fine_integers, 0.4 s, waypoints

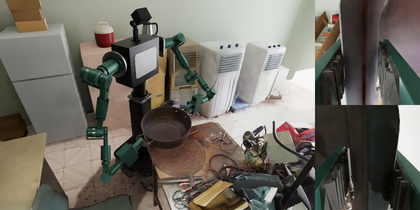R 291 -358 151, 19 91 37, -6 -36 93, 26. L 373 77 186, -19 -97 12, -4 -11 -99, 22. Base. Camera 868 -1000 1015, -48 67 -56, 82 58 0
29088,-35792,15086,1891,16757,24652,2594,37343,7709,18584,-1794,-19807,22225,2249,0,0,0

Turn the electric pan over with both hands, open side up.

29012,-35801,14470,1625,16627,24554,0,37307,7669,18083,-2032,-19798,22405,0,-5,-1,5
